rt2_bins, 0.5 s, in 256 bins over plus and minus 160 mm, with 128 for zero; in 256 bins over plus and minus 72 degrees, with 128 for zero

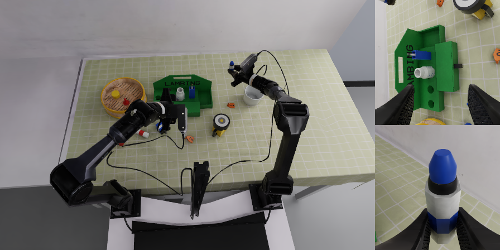R 574 -208 143, 77 57 -29, 64 -73 23, 24. L 271 70 279, 54 -41 -74, -79 6 -61, 51. Camera -196 48 991, 48 -2 -88, -5 -100 0

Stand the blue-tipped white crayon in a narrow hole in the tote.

0 54 208 156 119 112 155 255 125 129 131 129 127 125 120
